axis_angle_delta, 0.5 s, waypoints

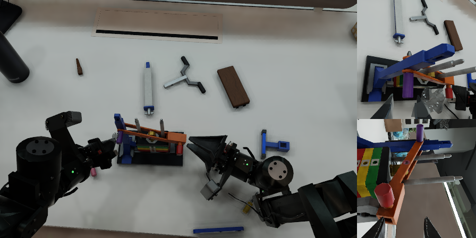R 403 -23 97, 37 92 9, 1 -10 99, 37. L 371 154 154, 70 -41 -58, 1 -81 58, 21. Camera 149 0 765, 42 2 -91, 5 -100 0

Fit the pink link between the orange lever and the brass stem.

right position: 0.9 -1.9 2.2; rotation: 0.17 0.91 -0.39 6.9; gripper: 3.7
left position: -1.9 0.8 -0.2; rotation: 0.71 0.15 0.69 6.2; gripper: 2.2
